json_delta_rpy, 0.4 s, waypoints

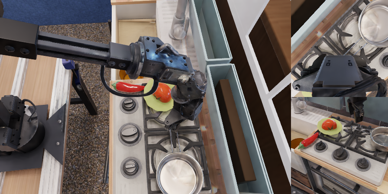R 356 -11 90, 10 -10 -99, -70 -71 1, 45. Camera 272 -171 515, 3 45 -89, 100 -7 0

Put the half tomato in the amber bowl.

{"arm": {"position": {"x": -22.9, "y": 96.1, "z": -7.6}, "rotation": {"roll": 5.7, "pitch": 4.1, "yaw": 1.8}, "grip": 1.00}}
